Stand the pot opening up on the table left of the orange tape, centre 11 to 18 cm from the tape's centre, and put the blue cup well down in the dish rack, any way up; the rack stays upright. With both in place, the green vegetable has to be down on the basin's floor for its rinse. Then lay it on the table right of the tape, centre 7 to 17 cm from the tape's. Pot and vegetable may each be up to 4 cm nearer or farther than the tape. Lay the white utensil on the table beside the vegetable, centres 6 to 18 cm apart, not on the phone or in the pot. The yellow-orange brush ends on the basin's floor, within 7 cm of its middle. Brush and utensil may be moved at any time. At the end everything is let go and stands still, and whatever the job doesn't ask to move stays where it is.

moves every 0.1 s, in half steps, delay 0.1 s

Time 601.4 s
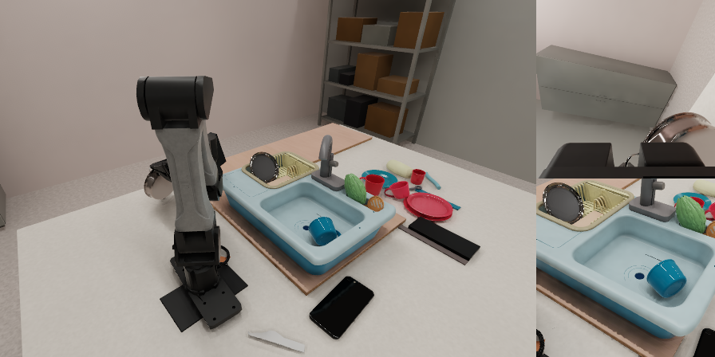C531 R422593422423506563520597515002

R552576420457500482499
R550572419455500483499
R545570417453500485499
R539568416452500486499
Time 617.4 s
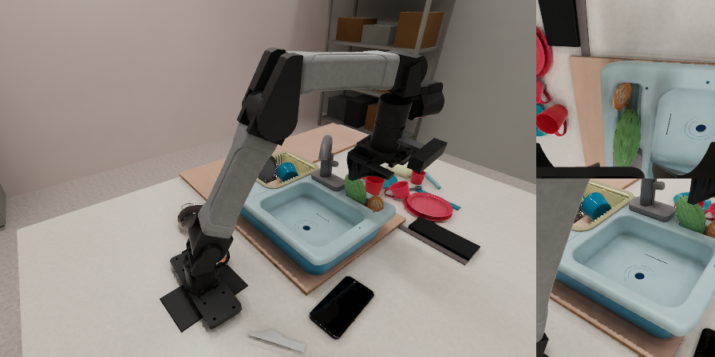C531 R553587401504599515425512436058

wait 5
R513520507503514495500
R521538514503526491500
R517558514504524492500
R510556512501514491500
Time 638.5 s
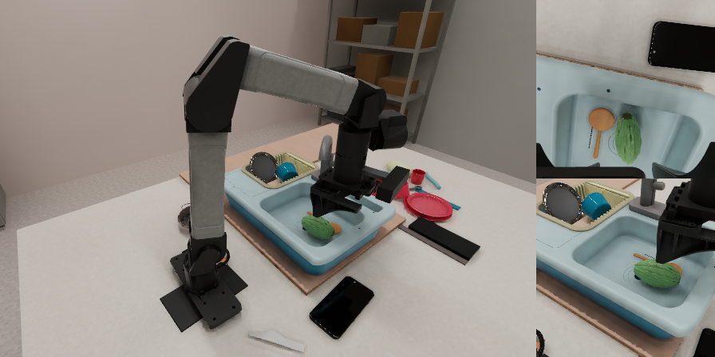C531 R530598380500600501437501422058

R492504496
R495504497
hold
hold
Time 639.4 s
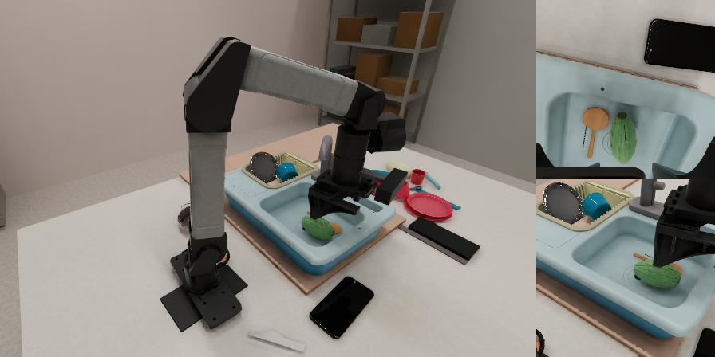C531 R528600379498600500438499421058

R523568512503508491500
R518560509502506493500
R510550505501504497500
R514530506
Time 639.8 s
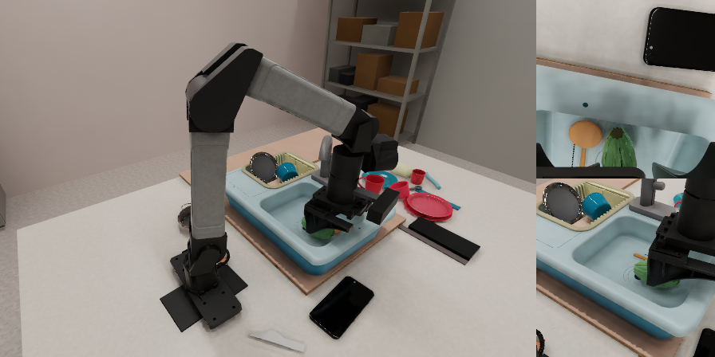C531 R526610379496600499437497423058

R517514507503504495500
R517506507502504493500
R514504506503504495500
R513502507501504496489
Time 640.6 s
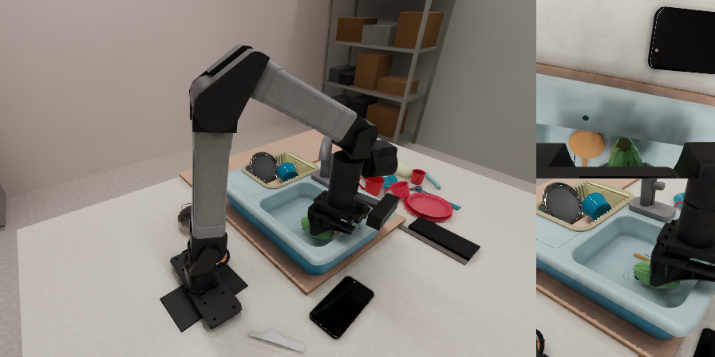C531 R528612380498600500436499423036

R486444496498500507488
R496428499499500503488
R507424502501500497488
R503446501
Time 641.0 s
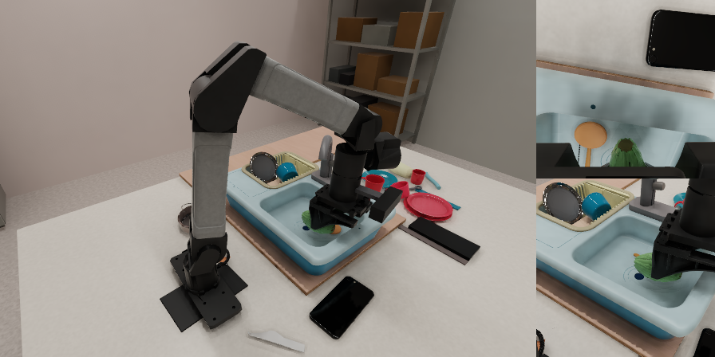C531 R529607380497600500435498424034

R495464497
R489476497
R491478497
R495478497
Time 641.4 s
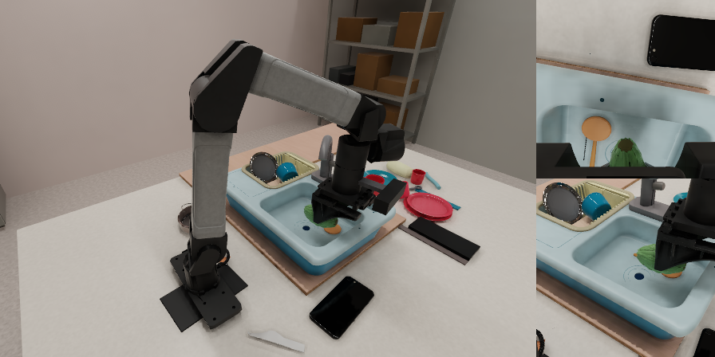C531 R529604380497600500435498424034

R497478499
R500480500
R502484499
R502492499
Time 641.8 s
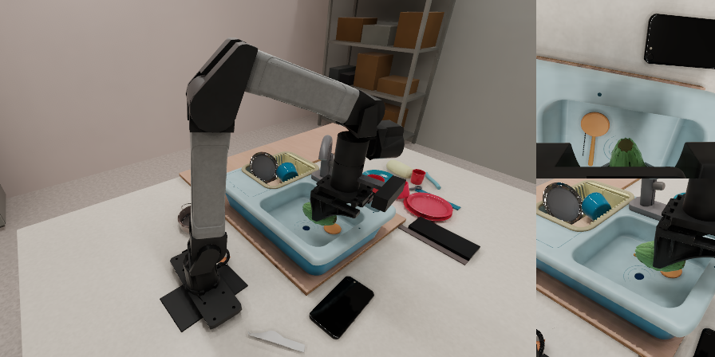C531 R528602380498600500435498424034

hold
hold
hold
R476488470484502503490
R452474440468504506490
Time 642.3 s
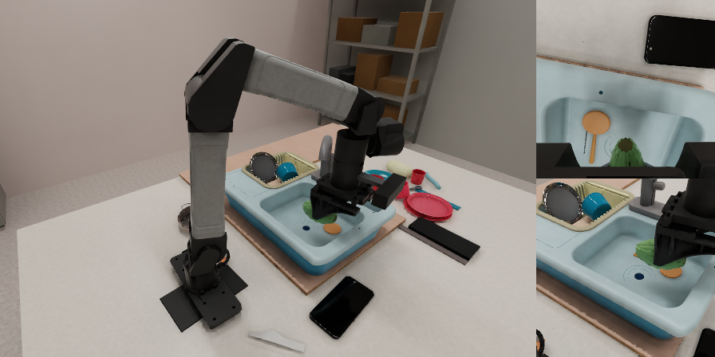C531 R528601380498600500435499424034

R425452410457504503490
R406436389449504504490
R399462387465508503490
R398496390483510505490
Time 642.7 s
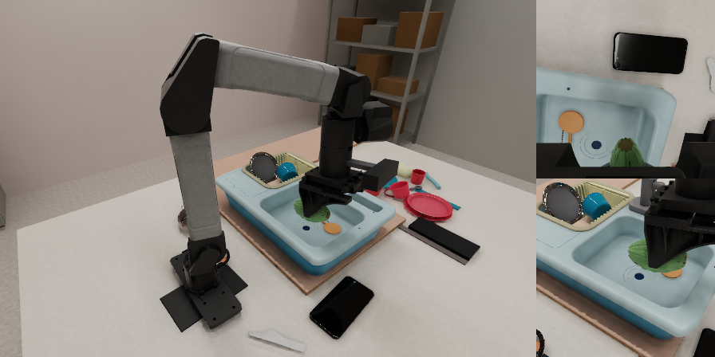C531 R521592369503599485434490425034

R406556395513518507490
R423596409534518502490
R439618427543520497490
R459620444546516492490
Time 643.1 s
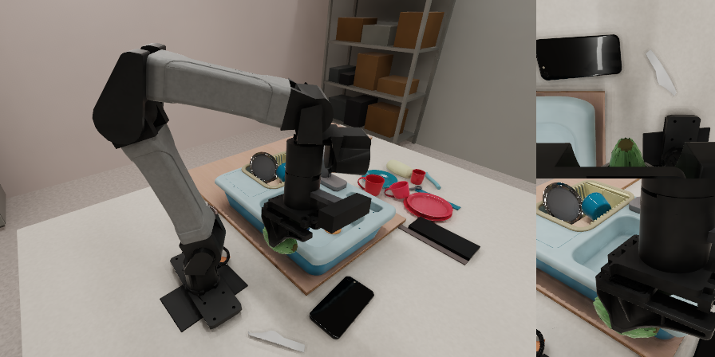C531 R503599351496599488422489438034

R485606465532510488490
R502596479519504488490
R503578497511498494490
R498566507508498499490
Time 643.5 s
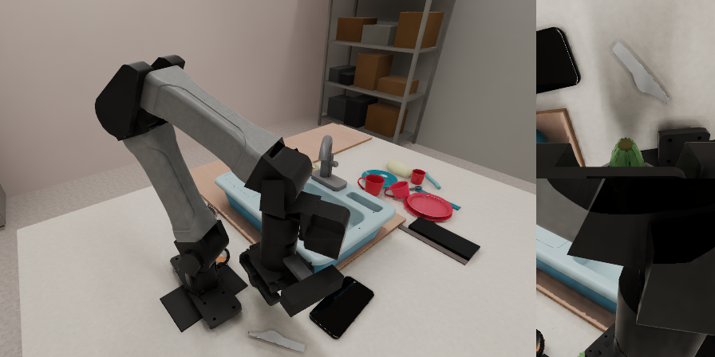C531 R496614344495600503416498446033

R497544505
R499528504
R501518504
R499516504
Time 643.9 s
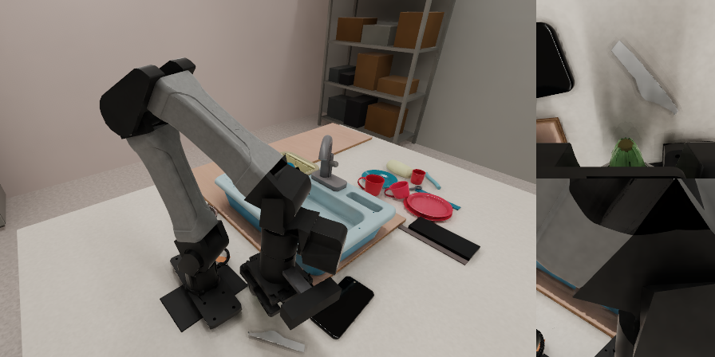C531 R496619345496600504416499446033

R495516506
R494514506505500503490
R494512506505500503518
R497506505503500501518
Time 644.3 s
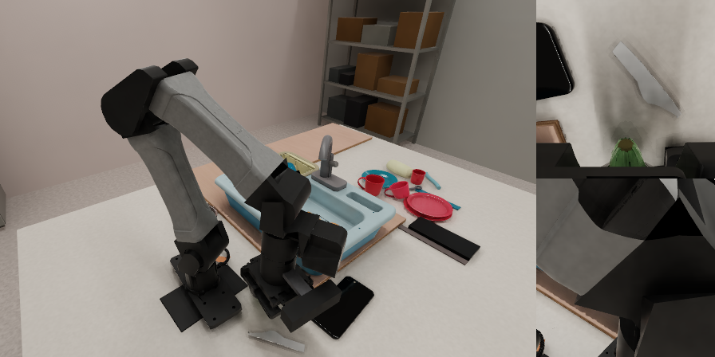C531 R496620345496600505416499446034

R501502502503500501515
hold
hold
hold
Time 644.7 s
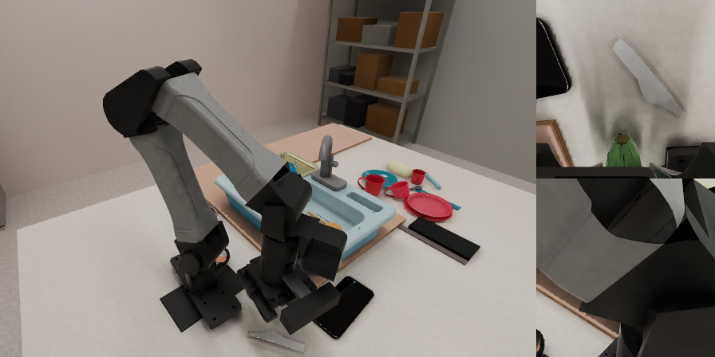C531 R496621345495600507416499446051

R487472504502500506500
R474444510504502511500
R479410507498502507506
R484386503492502502506
R491384499484502497516
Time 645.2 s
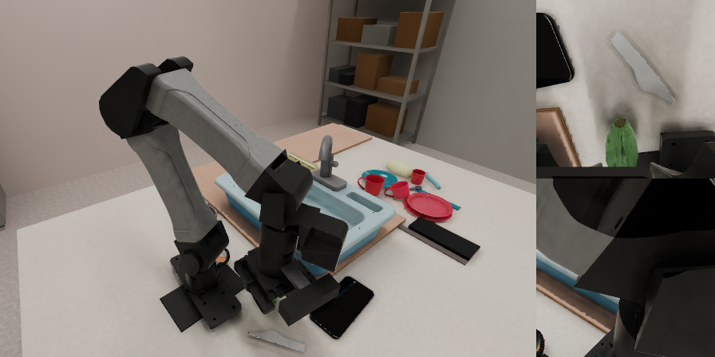C531 R495614346495600507416499446055

R491392497479504494511
R493418498481502493512
R497438497484500495500
R495464497489502499500
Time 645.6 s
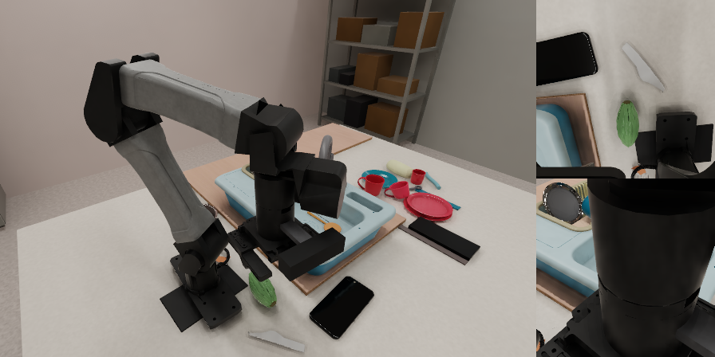C531 R497597345504600499416502445074

R495478497492502501500
R492488496494502502500
R492488496494502502500
R495488497494502500500
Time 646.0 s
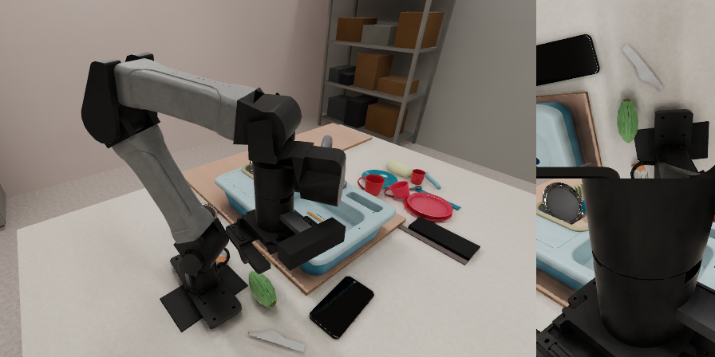C531 R497596346503600498416501445074

R496488495494502500500
R499490496
R499494496
hold
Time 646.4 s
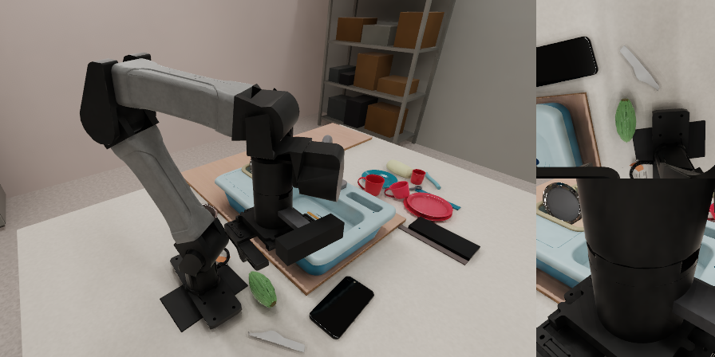C531 R497595345503600495416500446074

hold
hold
hold
hold
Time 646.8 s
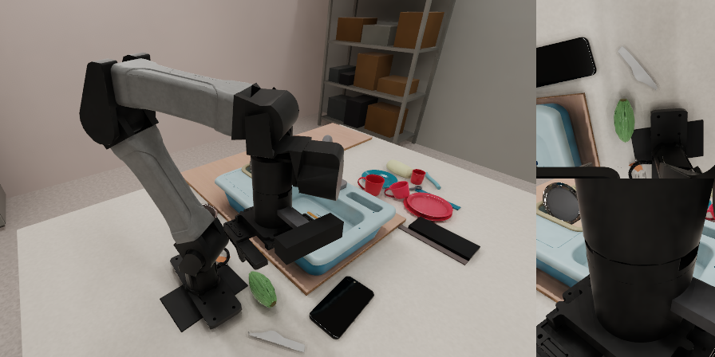C531 R496595345503600495416500446074

hold
hold
hold
hold
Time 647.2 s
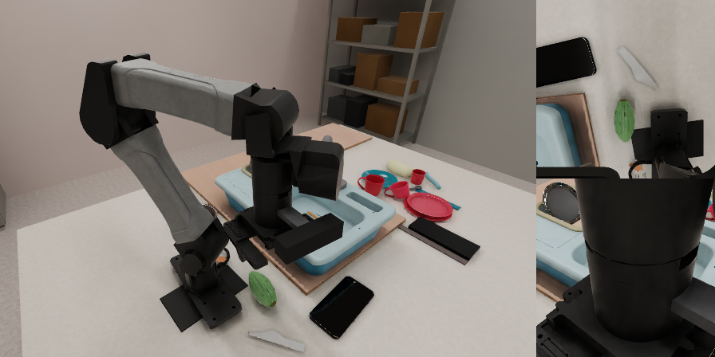C531 R496595345503600495416500446074

hold
hold
hold
hold
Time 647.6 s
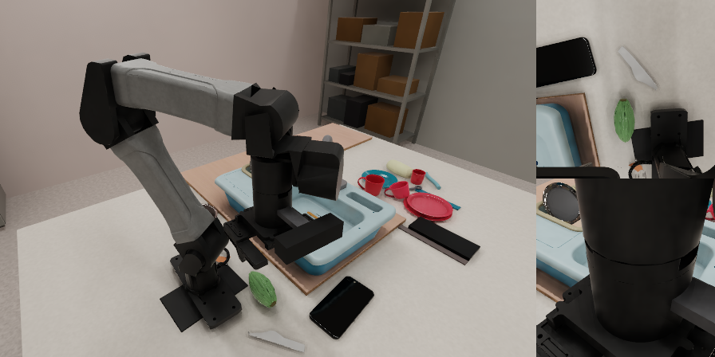C531 R496595345503600495416500446074

hold
hold
hold
hold
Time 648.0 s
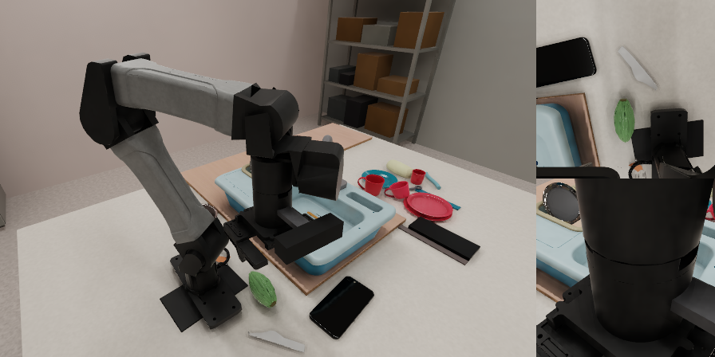C531 R496595345503600495416500446074

done
